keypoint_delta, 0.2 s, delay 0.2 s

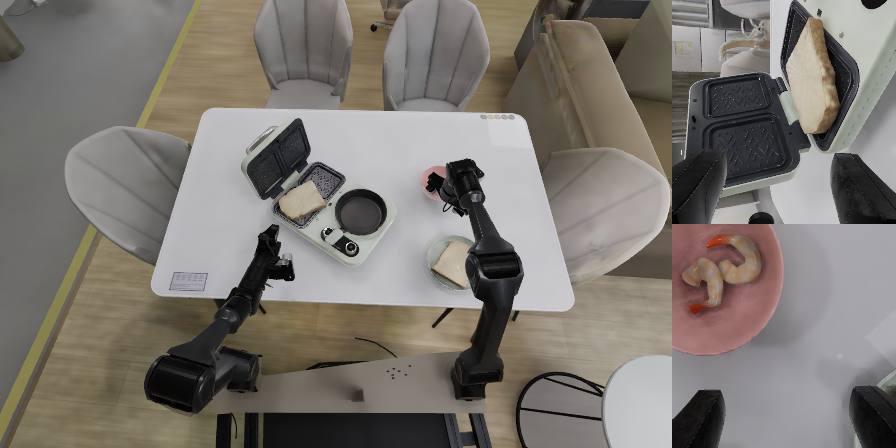R 310 919 570, 11 97 24, 65 11 -75, 69. L -182 867 423, 23 31 92, -7 95 -30, 54. Camera 1035, -2 88 47, 100 2 0

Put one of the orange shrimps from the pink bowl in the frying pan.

R487489518508480533519493533 L500510505497514492500508501
